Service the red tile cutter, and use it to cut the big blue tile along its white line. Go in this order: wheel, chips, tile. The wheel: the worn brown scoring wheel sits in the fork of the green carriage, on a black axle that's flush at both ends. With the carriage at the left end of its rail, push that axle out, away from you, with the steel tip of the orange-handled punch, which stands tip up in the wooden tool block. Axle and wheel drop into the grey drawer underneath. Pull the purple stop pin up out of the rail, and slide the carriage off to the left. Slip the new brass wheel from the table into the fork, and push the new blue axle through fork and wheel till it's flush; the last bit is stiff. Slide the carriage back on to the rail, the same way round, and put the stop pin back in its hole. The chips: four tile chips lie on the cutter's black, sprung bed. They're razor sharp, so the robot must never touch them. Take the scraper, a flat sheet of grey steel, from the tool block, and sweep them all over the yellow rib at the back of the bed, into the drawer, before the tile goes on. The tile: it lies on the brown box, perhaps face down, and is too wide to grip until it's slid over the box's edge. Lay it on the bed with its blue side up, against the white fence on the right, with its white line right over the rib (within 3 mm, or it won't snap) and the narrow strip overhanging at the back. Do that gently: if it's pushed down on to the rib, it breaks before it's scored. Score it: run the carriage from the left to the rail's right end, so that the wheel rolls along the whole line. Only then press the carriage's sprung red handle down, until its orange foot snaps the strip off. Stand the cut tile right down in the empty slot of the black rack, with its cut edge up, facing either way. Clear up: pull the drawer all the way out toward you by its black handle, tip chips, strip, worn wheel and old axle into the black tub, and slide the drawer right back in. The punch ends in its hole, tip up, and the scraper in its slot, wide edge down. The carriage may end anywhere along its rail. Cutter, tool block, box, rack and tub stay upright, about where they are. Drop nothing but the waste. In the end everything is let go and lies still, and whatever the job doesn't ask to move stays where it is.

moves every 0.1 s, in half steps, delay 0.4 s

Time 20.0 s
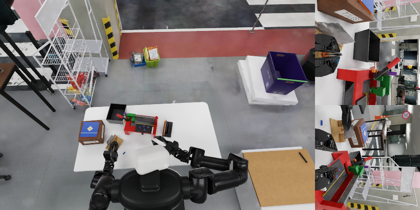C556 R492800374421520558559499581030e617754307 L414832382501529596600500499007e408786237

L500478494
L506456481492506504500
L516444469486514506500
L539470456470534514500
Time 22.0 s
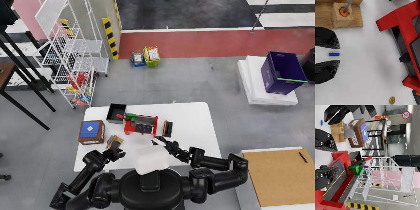C556 R492800374421520558559499581030e617754307 L431847364535582545579500438023e374772266

L499532497
L501540496
L501534496
L503520497
L502508501501498498476
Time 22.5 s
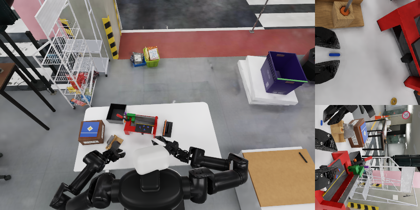C556 R492800374421520558559499581030e617754307 L430851365535582545578501438023e374772266

L502504501501498498476
L502502501500498500484
L500500500500500500494
L500500500500500500494
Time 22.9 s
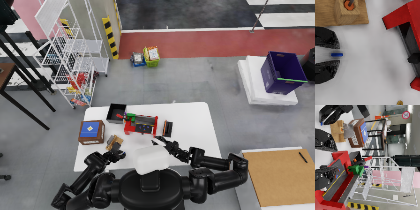C556 R492800374421520558559499581030e617754307 L430855364535582545578500438017e375773266

L500500500500500500494
L508484502500502500494
L516466503
L555448511503512499494
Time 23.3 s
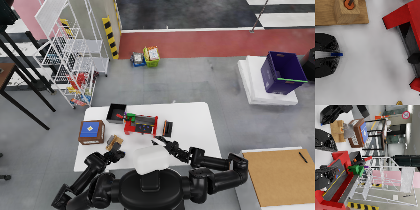C556 R492800374421520558559499581030e617754307 L431855364535582545579500438007e375773266

L587442517503522499494
L618460518503528499494
L630480520503532499494
L638494516501532498494
L635498517501532498494
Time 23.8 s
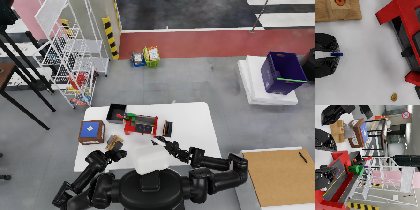C556 R492800374421520558559499581030e617754307 L439848364538583541574500433007e377776272

L634514515499532497494
L626530512500530500494
L582540505500520500494
L542540499499510497494
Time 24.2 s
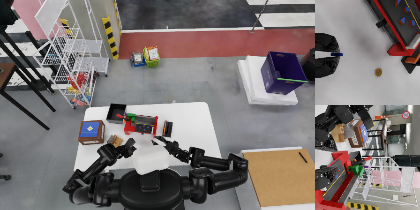C556 R492800374421520558559499581030e617754307 L465846368546582533558500419007e384782289

L507532498
L505518497
L504506499
L503502497
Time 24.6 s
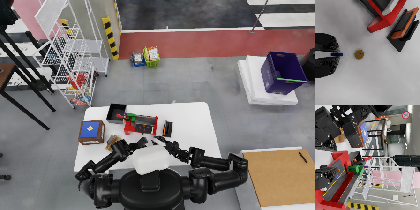C556 R492800374421520558559499581030e617754307 L481853370551582526546500411007e392786300

hold
hold
hold
hold
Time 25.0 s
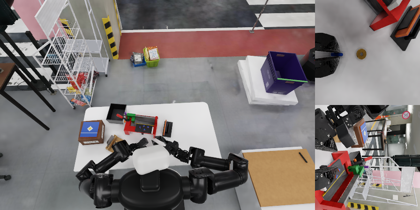C556 R492800374421520558559499581030e617754307 L481855370551582526546500411007e392787300

L502498501500500500531
L502498501500500500531
L502498501500500500526
L500498500500500500511
L499486502
L499474502
R486498512498502499500 L485444514505492497500
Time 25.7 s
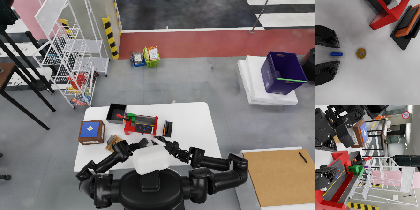C556 R492800374421520558559499581030e617754307 L482855370551582526546499411035e392787300

R471498525497504497500 L469422524508484494500
R439486552497508497500 L436420545516468490500
R418480573495514494500 L411426556519456485500
R403472583495514494500 L396440557521450481500
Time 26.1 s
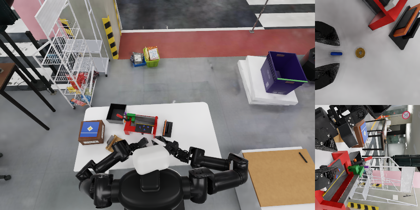C556 R491801375422522558560500580030e615755309 L481850370551582527547499412037e391787298

R400472584494514494500 L393448561522448482500
R401474586494516494500 L389458559520448483500
R401474586495514494500e380534580 L392458558521448481500
R403478587494514494500e375524570 L404464552518454483500
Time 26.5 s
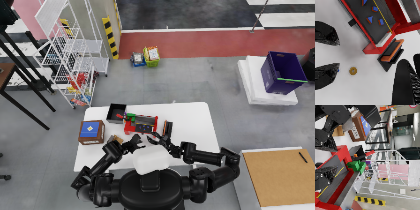C556 R478801388429529564567500574030e604762321 L467834381549571550569504428037e390788286

R407480590494516494500 L418472541515460486500
R408490591495514494500 L442482530511472491500
R412506592495512494500 L463490518506482494500
R430524581497506497500 L483498507503492497500
